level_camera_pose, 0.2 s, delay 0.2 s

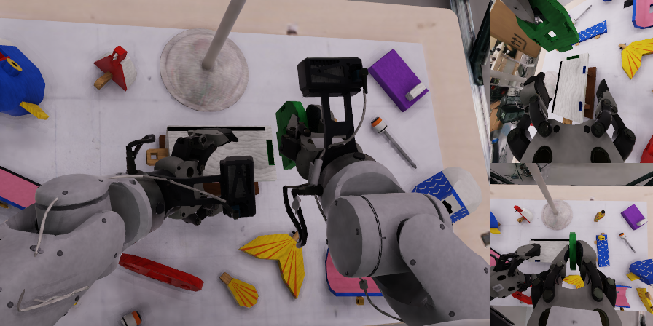R 259 662 262, -9 70 71, 99 -1 13, 12. L 180 741 215, 77 45 45, 22 48 -85, 89. Camera 852, 26 92 28, 96 -27 0
R565665315491570571599499513012 L545685304577545545522548415089

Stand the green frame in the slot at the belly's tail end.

R564668315493570571599500510000 L545686304577545545521548415090
